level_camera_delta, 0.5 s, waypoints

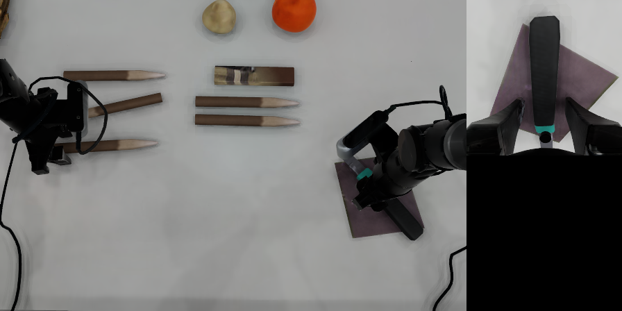R 227 843 304, -6 99 10, -81 1 -58, 52. L -302 846 384, 16 99 3, -7 -2 100, 44. Camera 861, -1 92 40, 100 1 0

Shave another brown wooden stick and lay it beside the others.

R500500500500500500448 L500500500500500500456
